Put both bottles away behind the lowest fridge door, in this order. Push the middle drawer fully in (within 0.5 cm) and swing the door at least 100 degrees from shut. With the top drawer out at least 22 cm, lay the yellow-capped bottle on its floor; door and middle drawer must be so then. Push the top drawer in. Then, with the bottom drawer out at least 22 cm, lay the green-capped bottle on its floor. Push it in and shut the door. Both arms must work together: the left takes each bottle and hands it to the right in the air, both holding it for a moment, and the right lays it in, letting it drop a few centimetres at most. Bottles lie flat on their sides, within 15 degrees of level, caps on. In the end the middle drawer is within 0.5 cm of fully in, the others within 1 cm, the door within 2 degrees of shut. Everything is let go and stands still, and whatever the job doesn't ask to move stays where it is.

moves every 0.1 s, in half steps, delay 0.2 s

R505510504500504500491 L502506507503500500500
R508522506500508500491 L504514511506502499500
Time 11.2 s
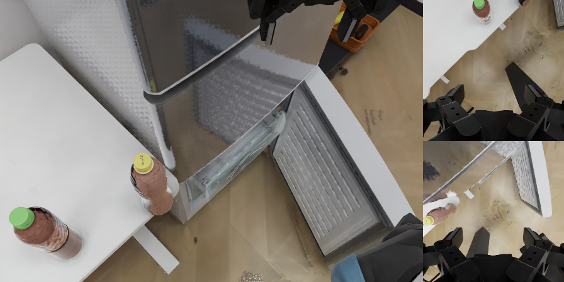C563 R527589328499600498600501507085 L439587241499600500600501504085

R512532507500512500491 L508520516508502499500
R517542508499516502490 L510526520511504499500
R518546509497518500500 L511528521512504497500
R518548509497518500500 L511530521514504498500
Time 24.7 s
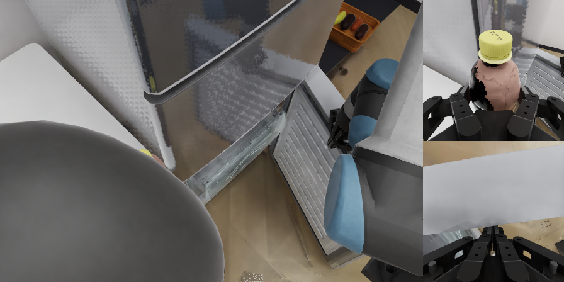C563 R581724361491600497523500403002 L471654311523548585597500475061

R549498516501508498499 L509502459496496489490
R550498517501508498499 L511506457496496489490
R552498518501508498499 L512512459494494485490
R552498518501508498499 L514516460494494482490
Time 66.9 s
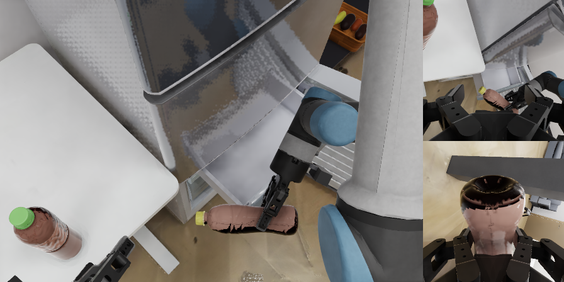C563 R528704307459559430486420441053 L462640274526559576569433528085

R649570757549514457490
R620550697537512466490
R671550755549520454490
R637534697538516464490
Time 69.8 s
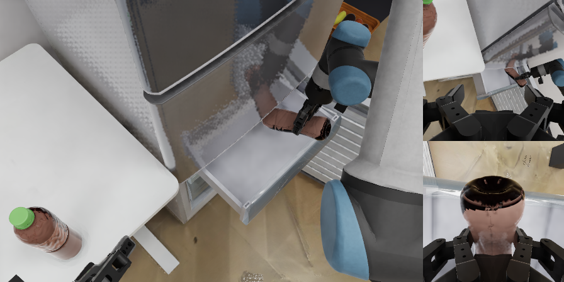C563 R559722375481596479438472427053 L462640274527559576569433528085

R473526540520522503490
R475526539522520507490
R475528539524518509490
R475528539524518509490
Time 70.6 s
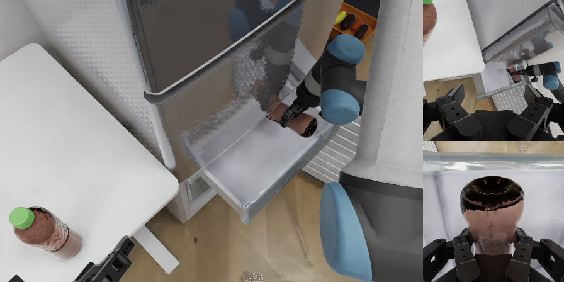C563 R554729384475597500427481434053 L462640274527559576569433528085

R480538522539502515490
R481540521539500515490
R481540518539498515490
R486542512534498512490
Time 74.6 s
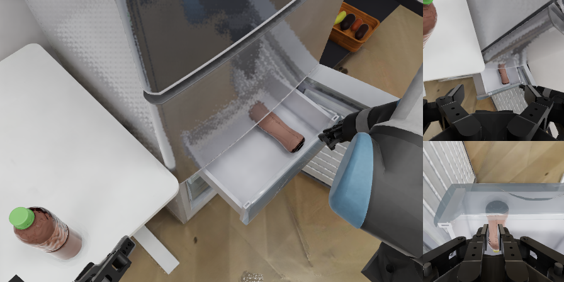C563 R575720366469589533428500431015 L462640274527559576569433528085

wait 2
L496500499
L484500500504502508500
L470502502508506516500
L452504503515510527500
L432508502520512539500
L414512499524516550500
L401514496525516558500
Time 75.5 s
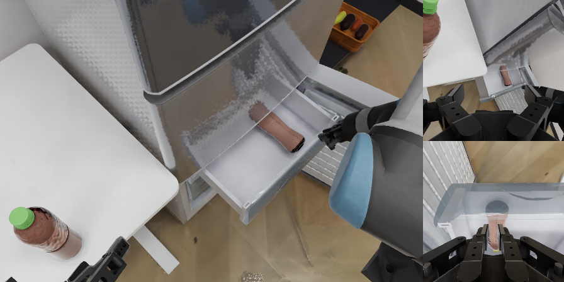C563 R575720366469589533428500431015 L459640274525558578573436525085

L392518489526518567500
L387520482525518571500
L386524476524518573500
L388524470521516573500
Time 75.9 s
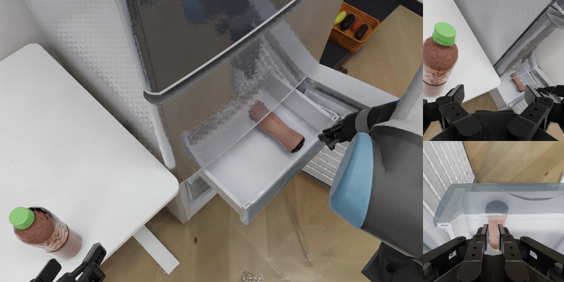C563 R575720366469589533428500431015 L448641274517554582587453513085

L395524468518514568500
L408524468514512562500
L424520471510510551500
L445516477507506539500
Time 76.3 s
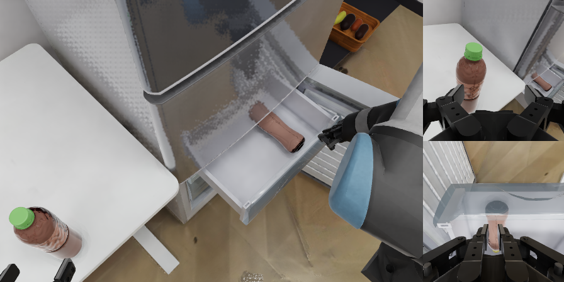C563 R575720366469589533428500431015 L435644271507550586598480504085

L464512484505504527500
L480508490502502514500
L491506495501502508500
L497504498
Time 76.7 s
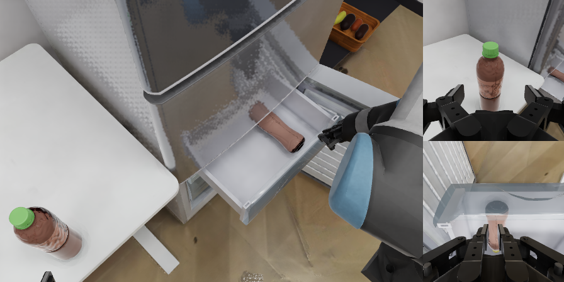C563 R575720366469589533428500431015 L427645268501547588600498500085

hold
hold
hold
hold
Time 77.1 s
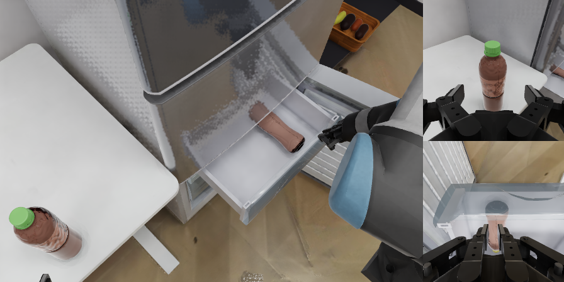C563 R575720366469589533428500431015 L426646267500547588600501500085

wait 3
R502512497502500501491 L499506512
R505522494503500502491 L498510522
R507534491503500502491 L498516532
R510540490503500505490 L499518537
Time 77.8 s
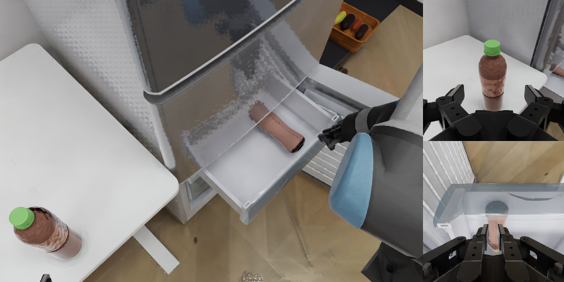C563 R575721366469589533428500431015 L426646268500547588600501500085

R511544489503500505500 L501520541
R513546490503500505500 L499522543
R513548490505500504500 L501522544
R513546490505500504500 L499522543
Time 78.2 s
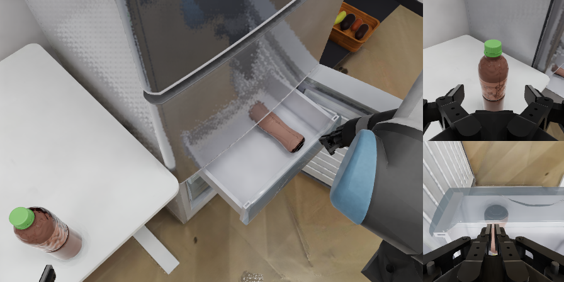C563 R576725364467588534428500431006 L426648272500547588600501500085

R513546490505500504500 L499522543
R512546491506500505500 L499522543
R512546491506500505490 L499522543
R512546491506500505496 L499520543
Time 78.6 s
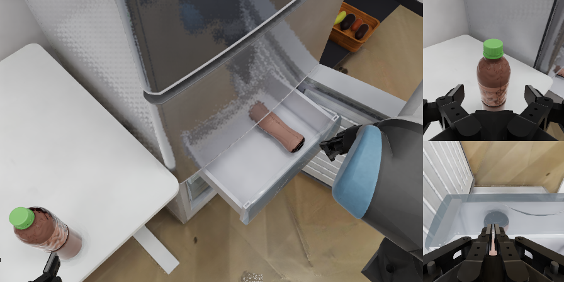C563 R577731363466587535428500431005 L426651277500547588600501500085

R504544498506500505496 L501520541
R499542504508500506496 L501520541
R488534516509500507500 L501520541
R481524524508500509500 L500520538
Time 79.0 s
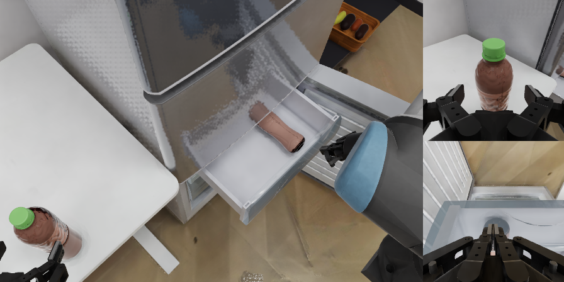C563 R578736362464586537428500431001 L425653281500547588600501500085

R474516530508500509500 L501518534
R470510532508500509499 L501516531
R467506535508500509499 L502514530
R464504536508500509499 L502514527
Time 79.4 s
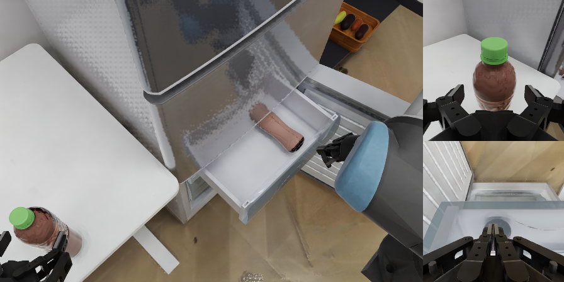C563 R577739364461583540428500431001 L425656286500547588600501500085

R464504536508500509499 L502510520
R463504537508500509499 L502506514
R463504537510500510499 L503504510500500500460
R463502537511500509499 L502502504500500500460
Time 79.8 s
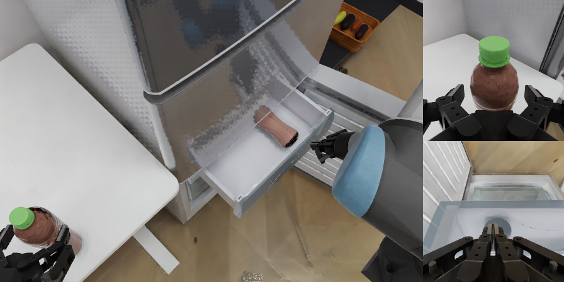C563 R572739369458580543428500431001 L425657289500547588600501500085

R463502537511500509499 L502500504500500500460
R463502537511500509499 L503500502500500500460
R463502537511500511499 L502498501498500499460
R463502537510500510499 L502498501498500499460
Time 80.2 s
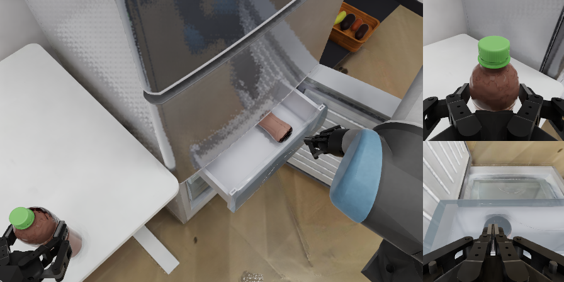C563 R568740373456577546428500431001 L425658289500547588600501500064

R463502537511500511499 L503488500500500497460
R463502537510500510499 L503476500501500498460
R463502537511500511499 L504464498
R464502536510500510499 L502454497
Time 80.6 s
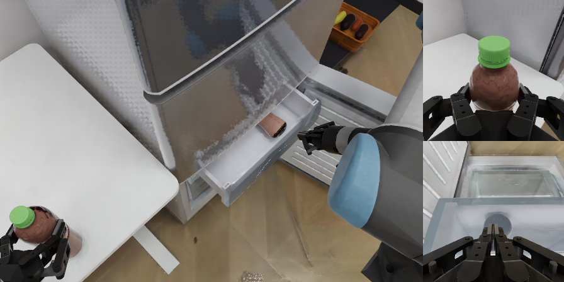C563 R564740377453573549428500431001 L425657290500547588600500500060

R464502536511500511499 L512454497500500497490
R464502536510500510499 L520458498
R463502537511500511499 L532468498498498496490
R463502537510500510499 L540478498499498494490
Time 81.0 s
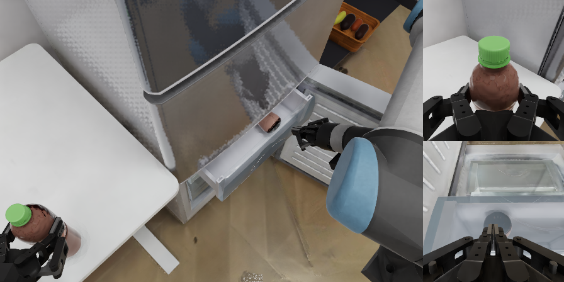C563 R560740381450569553428500431001 L426653289500547588600499500060

R463502537513498510499 L546486500498498493490
R463502537511498509499 L548490500498498493490
R463502537513498510499 L548492500498498493490
R463502537510500510499 L548492500498498493490
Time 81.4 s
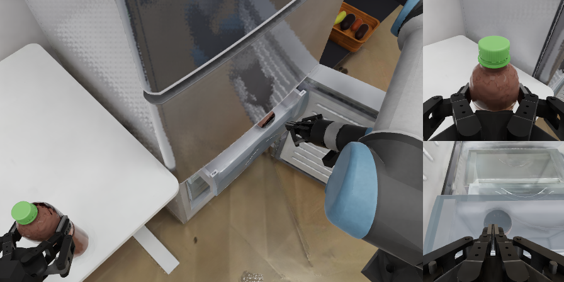C563 R556740386447564555428500431001 L430651289501548588600497501060

R463502537511500511499 L550492501499498492490
R464502536510500510499 L550492501499498492490
R464502536511500511499 L550494501499498492490
R464502536510500510499 L550496501497498490490
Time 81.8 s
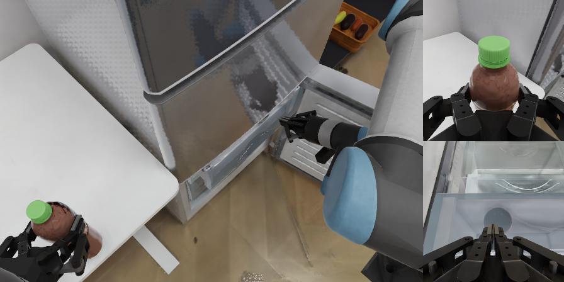C563 R552740390444559558428500431001 L436651289502550587600494502060

R464502536510500510499 L551498500499498489490
R464502536510500510499 L551500500497496488490
R462502536511500511499 L550502498497496488490
R462502536511500511499 L550504498497496488490
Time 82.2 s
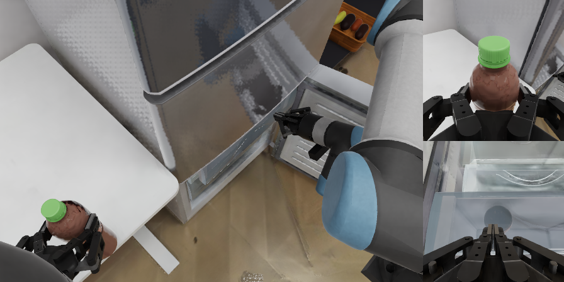C563 R548741394442554561428500431001 L442651290503550586599490503060

R462502536511498511499 L548506500497496485490
R463502534511498511499 L548508500495496483490
R463502534510498510499 L547514502493494479490
R463502534510500510499 L546516503491494475490
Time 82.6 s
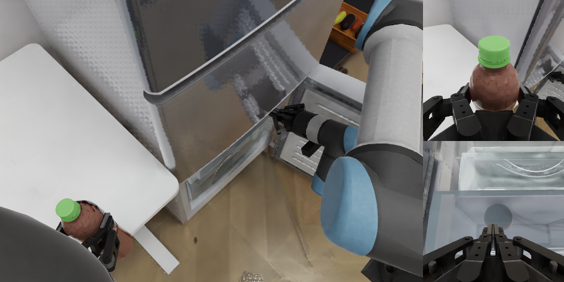C563 R543741399439548563428500431001 L449652290504552586598483505060

R463502534510500510499 L545522505491492470490
R463502534510500510499 L542524505490492467490
R472502526509500507499 L532520505491494473490
R472502526508500506499 L530522504491494473490
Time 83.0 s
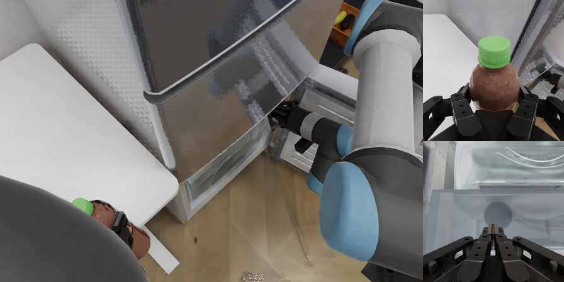C563 R540741403438544565428500431001 L454654290507553584596475508060

R472502526508500506499 L532524505489494471490
R474502523505498507499 L533526506489492469490
R478502521503498505499 L538528507488492467490
R481502518 L539530508488492467490
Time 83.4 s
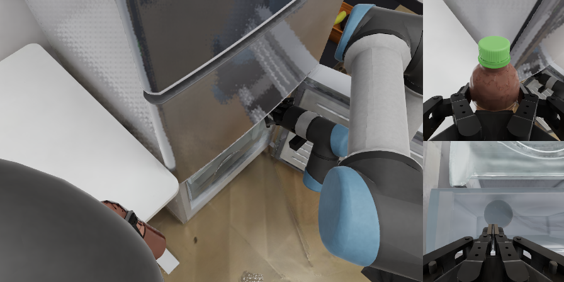C563 R536741407437539567428500431001 L458657291512556582592462512060

R483500515 L539530508488492467490
R487502510 L531524506491494475490
R491502505 L531524506493494477490
R495502503 L531524506493494477490
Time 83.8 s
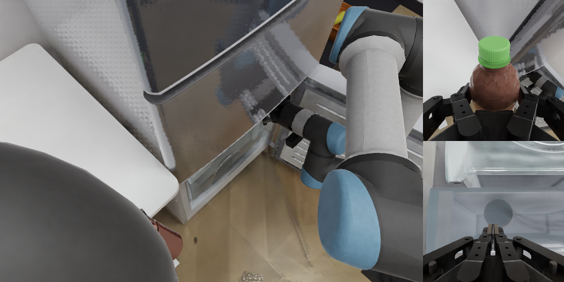C563 R534741408436538567428500431001 L462660292516558580586452517060

R496502502 L534526509493494474490
R496502502 L537526508493494474490
R503502492 L538528510493494474490
R511504486 L537526508493494474490
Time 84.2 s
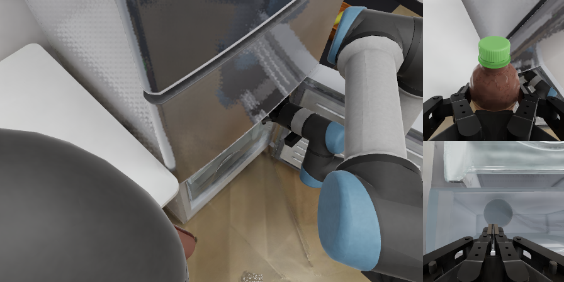C563 R534741409435537567428500430001 L466664293520559578580444522060

R519504479 L537526508493494477490
R521504476 L534524509493494477490
R524504476 L531522506495496481490
R523502477 L528520507494496482490
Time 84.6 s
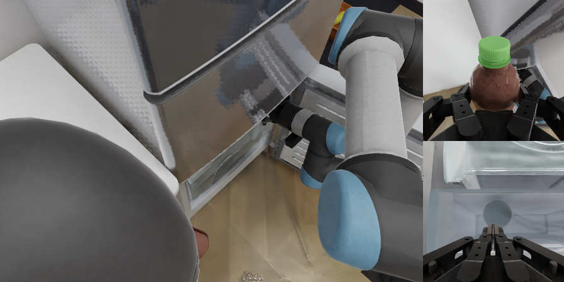C563 R535742408435537566428500430001 L470668294524559577573436526060

R522502479 L526518505495496483490
R520502480 L523516506496496486490
R520502480 L521514506497498488490
R519502482 L519512505497498488490
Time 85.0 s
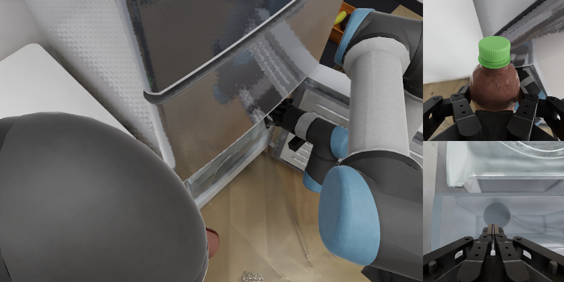C563 R537742406435537566428499430001 L473670295527559576568433529060

R518502484 L518510504499498489490
R515500484 L515510504497498490490
R514500486 L515508504499498492490
R513500487 L513506503499498492490
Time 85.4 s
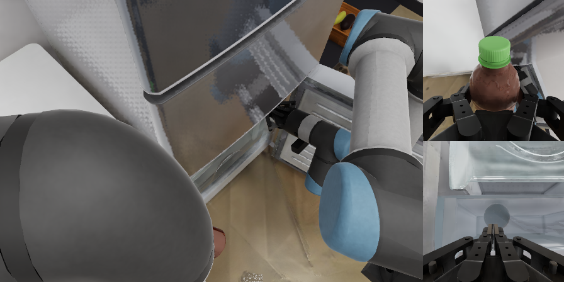C563 R539742403435537566428499430001 L476672295529559575564429531060

R511500489 L512506504498498493490
R510500490 L510504503
R509500492 L509504502
R509500492 L509504502499500494490
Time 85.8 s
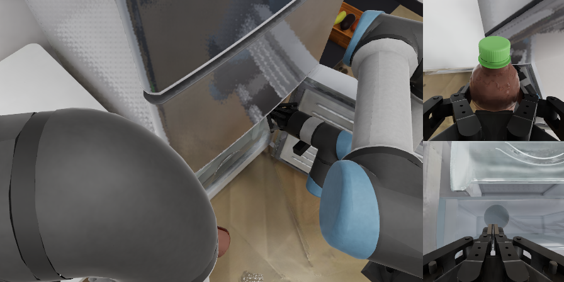C563 R540742402435537566428499430001 L477673295530559575562428532060

R509500492 L507504501
R509500492 L506502502
R509500492 L506502502499500494490
R509500492 L506502502
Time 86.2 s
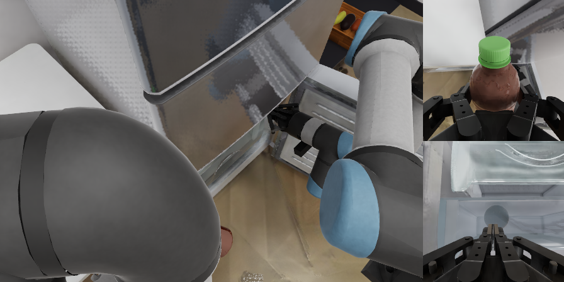C563 R540743402435537566428500430001 L478674296531559575560427533060

R509500492 L508502503
R509500492 L509504502499498494490
R509500492 L509504502
R508500493 L507504501
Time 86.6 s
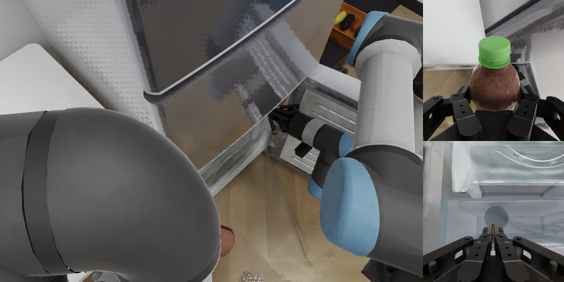C563 R541743401435537566428500430001 L479674296532559574559426533060

R508500493 L506502502
R508500493 L506502502500500497490
R508500493 L504500501
R507500495
